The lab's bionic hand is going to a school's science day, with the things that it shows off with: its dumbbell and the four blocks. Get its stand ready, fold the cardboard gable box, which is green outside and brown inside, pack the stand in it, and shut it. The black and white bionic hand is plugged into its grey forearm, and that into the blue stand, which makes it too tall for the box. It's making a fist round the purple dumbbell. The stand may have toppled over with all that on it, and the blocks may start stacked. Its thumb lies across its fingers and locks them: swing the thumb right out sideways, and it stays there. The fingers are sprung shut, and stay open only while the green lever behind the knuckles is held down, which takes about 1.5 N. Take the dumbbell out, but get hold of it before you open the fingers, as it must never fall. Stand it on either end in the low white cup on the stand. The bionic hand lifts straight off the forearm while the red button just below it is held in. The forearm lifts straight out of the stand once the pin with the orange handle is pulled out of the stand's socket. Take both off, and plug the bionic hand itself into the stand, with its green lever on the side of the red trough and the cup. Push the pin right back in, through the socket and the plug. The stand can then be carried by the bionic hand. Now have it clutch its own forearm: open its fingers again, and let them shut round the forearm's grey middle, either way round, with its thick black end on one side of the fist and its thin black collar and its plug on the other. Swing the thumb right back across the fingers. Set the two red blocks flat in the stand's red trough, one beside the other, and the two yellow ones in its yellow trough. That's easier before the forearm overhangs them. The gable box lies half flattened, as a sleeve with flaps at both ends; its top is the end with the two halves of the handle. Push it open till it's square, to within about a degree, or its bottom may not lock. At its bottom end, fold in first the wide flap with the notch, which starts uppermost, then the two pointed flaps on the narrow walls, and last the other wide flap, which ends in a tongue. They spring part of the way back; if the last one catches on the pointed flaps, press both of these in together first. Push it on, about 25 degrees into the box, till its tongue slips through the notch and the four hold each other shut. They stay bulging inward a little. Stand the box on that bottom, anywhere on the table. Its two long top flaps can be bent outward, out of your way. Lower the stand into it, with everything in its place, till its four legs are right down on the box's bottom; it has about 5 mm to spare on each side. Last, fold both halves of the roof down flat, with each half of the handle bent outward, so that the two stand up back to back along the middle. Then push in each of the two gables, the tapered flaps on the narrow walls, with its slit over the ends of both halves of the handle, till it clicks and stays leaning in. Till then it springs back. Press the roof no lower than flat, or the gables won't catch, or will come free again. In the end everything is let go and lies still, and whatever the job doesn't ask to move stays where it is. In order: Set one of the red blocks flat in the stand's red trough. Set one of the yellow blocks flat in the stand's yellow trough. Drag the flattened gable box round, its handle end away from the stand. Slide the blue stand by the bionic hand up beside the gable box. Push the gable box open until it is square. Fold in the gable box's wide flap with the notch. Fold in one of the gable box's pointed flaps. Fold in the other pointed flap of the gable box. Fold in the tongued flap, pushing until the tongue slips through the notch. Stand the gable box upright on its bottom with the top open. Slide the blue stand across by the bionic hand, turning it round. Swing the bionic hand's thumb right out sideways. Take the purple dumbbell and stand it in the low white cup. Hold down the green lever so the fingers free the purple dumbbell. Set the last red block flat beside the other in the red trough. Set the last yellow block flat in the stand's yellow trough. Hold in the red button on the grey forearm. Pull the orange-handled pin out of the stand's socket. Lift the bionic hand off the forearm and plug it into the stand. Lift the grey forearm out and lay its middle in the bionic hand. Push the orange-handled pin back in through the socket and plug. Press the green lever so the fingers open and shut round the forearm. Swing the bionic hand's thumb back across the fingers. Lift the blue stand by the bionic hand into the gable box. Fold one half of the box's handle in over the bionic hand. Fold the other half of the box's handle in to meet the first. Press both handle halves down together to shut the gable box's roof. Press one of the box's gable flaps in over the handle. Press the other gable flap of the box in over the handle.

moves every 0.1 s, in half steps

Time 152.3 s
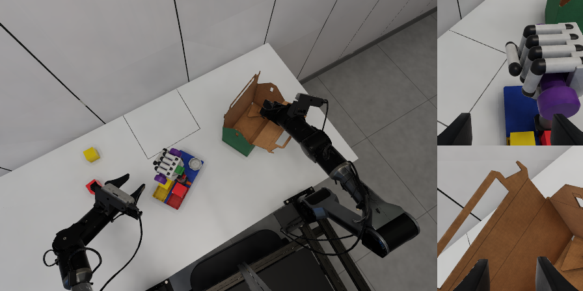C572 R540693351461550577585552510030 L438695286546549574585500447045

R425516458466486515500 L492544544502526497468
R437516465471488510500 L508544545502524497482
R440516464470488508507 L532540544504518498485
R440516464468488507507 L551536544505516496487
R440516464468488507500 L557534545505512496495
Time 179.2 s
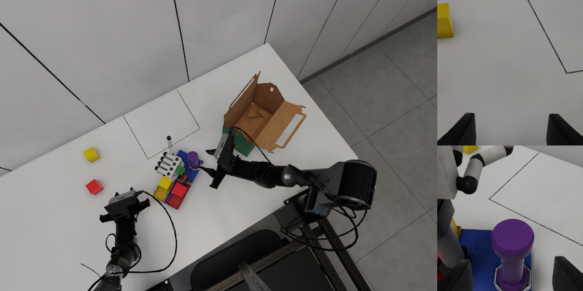C572 R487720308418547533537500593050 L417734284472552581594497535048

R492566451500506496494 L413534502489470496500
R484572453500508496488 L413534502489472496508
R478572455501508498488 L413534502489472496508
R477568456501508498494 L420532501490472497505
R484548472501506498500 L443526499492480498500
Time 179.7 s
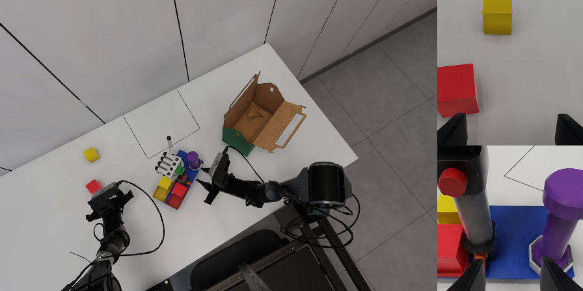C572 R483733299421549537542500591035 L400739286458556571585498552058

R485538477501506498488 L452522495493482496508
R485532477502504501488 L456522495493484496508
R485532477502504501494 L460522497493486496500
R488530481 L465520496495488497500
R490524485 L471518494495490497500
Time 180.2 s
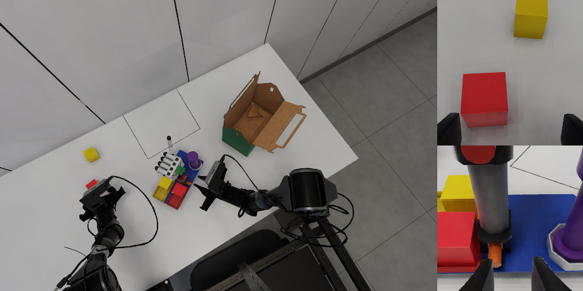C572 R480739295421548539544499590024 L392741286453559566581499559066

R492522486 L475516495495490497500
R494520487498502499500 L479516497497490498500
R494520487 L480516495497492498500
R494520487500504500500 L480516495497492498500
R494518490 L481514496497492498500
